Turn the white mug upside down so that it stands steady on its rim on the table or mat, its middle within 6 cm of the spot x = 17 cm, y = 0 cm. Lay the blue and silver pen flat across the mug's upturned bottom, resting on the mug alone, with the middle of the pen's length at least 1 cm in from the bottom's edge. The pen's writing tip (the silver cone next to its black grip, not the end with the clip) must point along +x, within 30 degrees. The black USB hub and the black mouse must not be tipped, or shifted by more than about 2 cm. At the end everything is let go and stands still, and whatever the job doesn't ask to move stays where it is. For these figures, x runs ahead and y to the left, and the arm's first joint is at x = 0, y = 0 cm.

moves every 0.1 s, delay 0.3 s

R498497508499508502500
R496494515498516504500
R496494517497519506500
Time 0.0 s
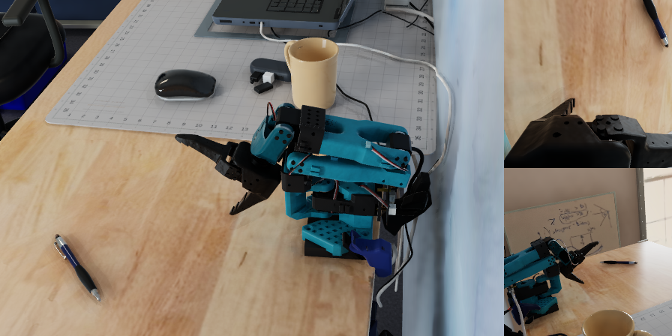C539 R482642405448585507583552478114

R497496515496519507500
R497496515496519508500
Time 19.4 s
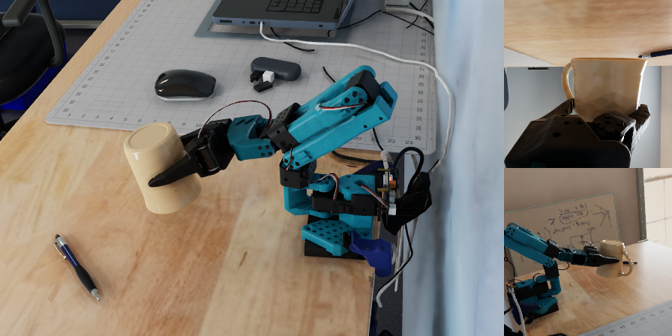C539 R464629417410532531533500594072

R502512497499499496490
R502510499499500497490
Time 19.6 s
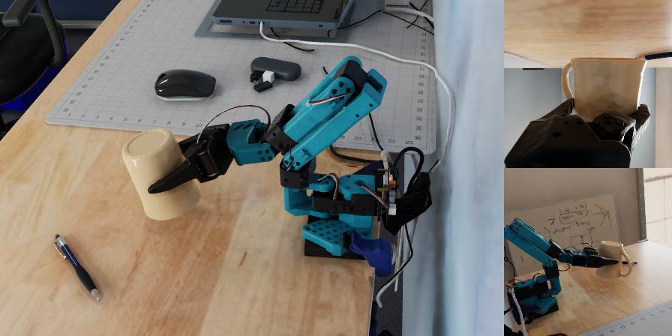C539 R463631416410532529531500595072

R502511500
R502510500499500497490
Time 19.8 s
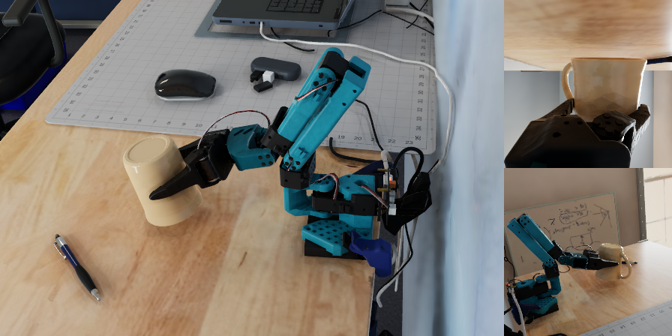C539 R463632415410533528530500596072

R501507500499500497514
R501506500499500497512
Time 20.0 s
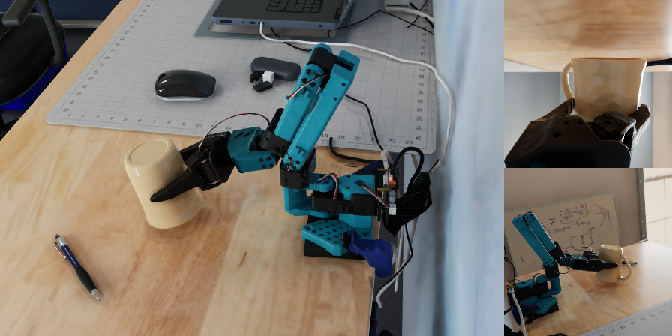C539 R463633415410532528529500596072

R501505501499501498532
R506511501497501493524
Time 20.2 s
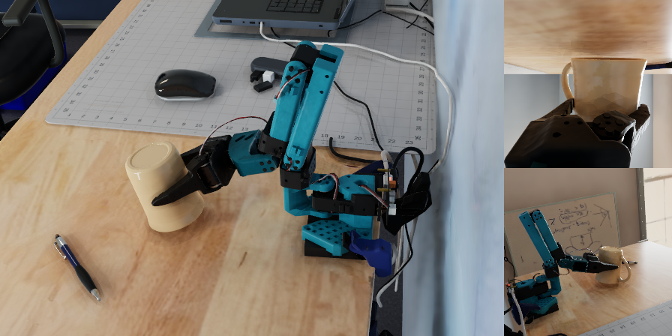C539 R463635415410533528529500596072

R506511500497501493515
R506511499498501493500
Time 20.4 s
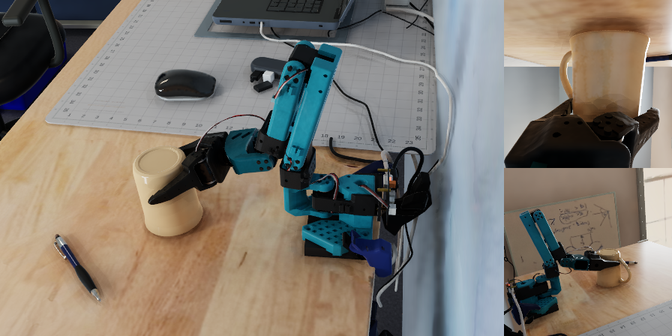C539 R462632416408528528529500596081

R506513499497501493500
R506512499497501493500
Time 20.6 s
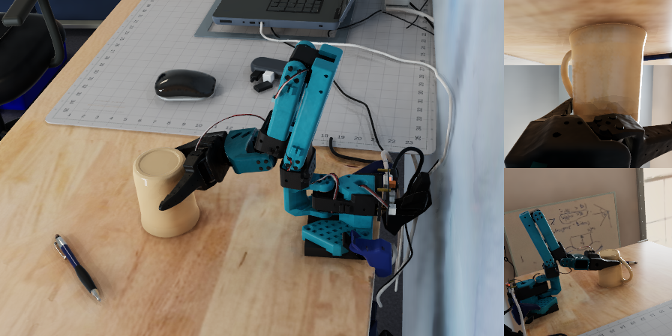C539 R462632416408527528529500596103

R506512499498501493500
R507513499497501492500
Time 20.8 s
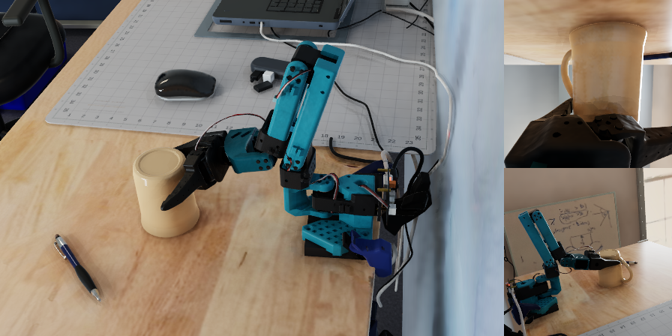C539 R462631416408527528529500596105

R505511499498501494500
R504507500499501496500
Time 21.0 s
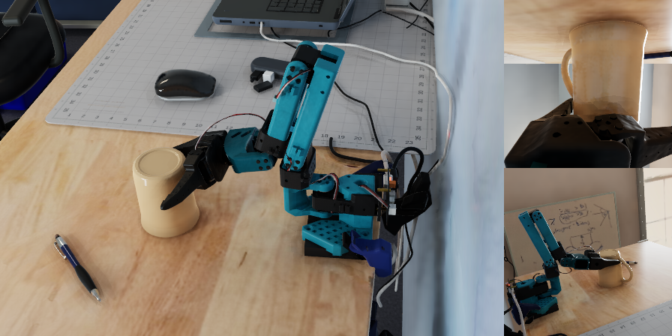C539 R461631416408526528529500596105

R503504500
R502503500
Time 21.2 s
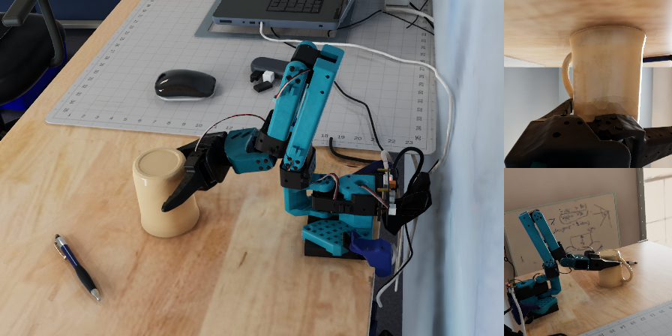C539 R462633415408529528529500596105

hold
hold
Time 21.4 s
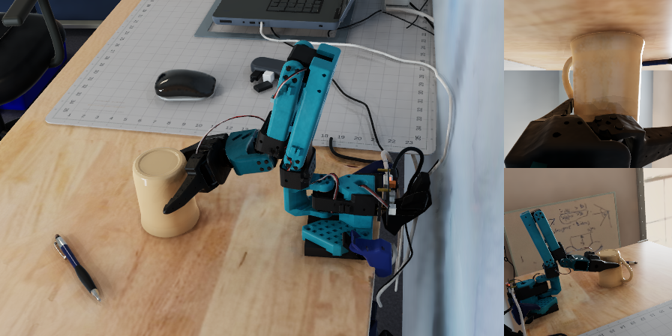C539 R462634415409531528529500596105

R501496503498502497500
R501491506496504494500
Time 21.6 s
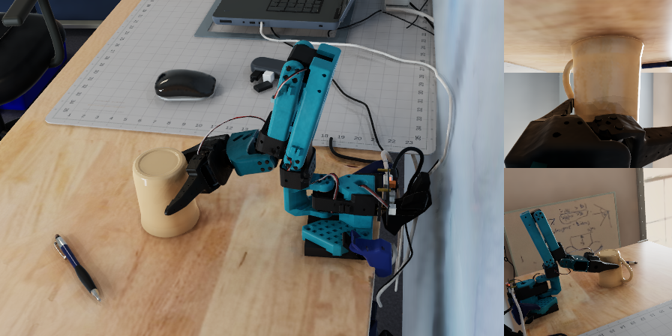C539 R463634415410532528529500596105

R497485507492506495500
R493483508488507495500
R488481506486507496500
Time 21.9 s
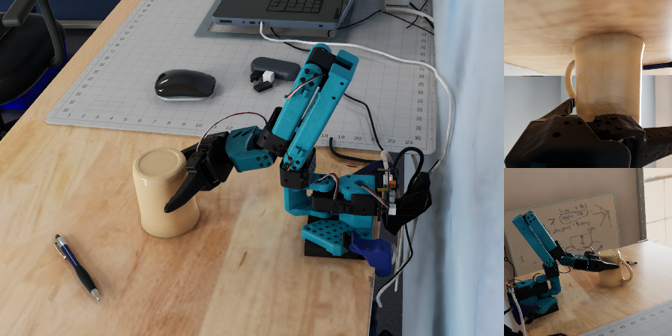C539 R463634416411535528530500595105

R485483502485506496500
R482487496484504494500
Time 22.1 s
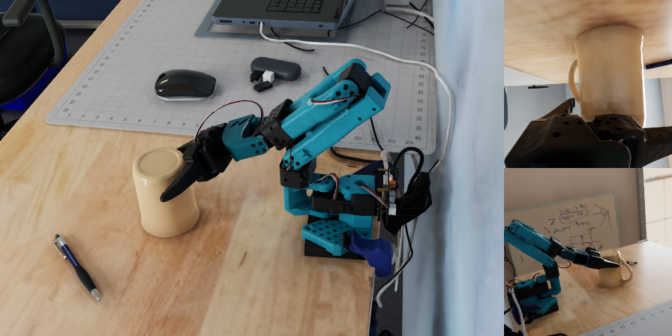C539 R464633417415544529534504594105

R479490492483503492500
R476492486484501492500
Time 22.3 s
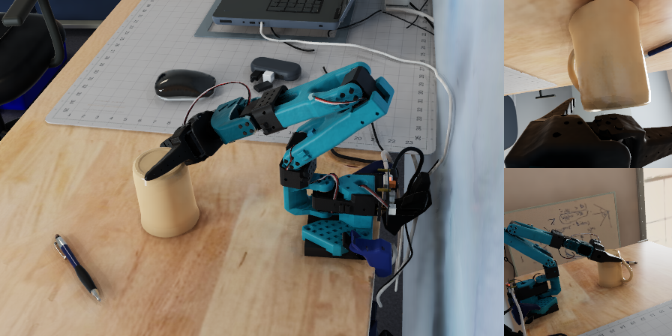C539 R461628419419550529541515590105

R475495482485500491500
R475499476485500490500
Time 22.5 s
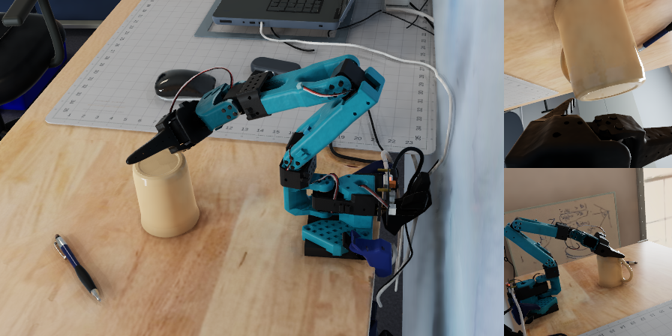C539 R457626418423558525546524586105

R474501473486499490500
R483501482492499494500
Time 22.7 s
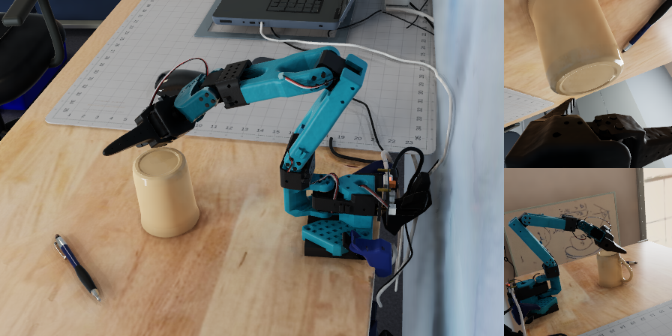C539 R453625415427566518549531582105

R486503481493499493482
R484509473491500489482
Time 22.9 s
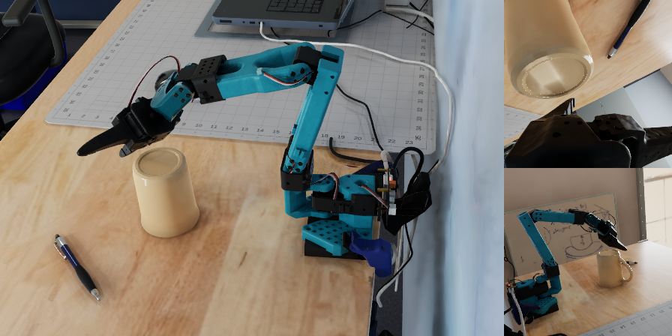C539 R448625410433573511552536578105

R486507476493500492487
R488509477494501491473
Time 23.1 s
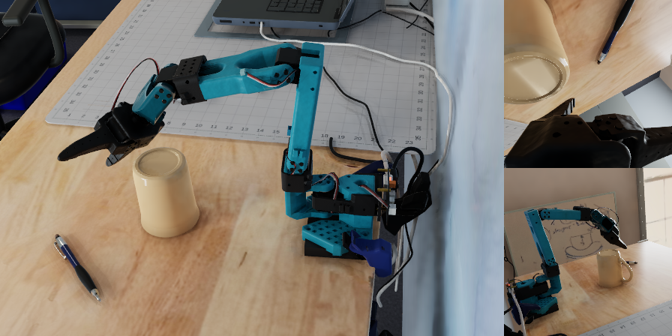C539 R445625408435576508553538576105

R488514473493503488476
R490513477495502491483
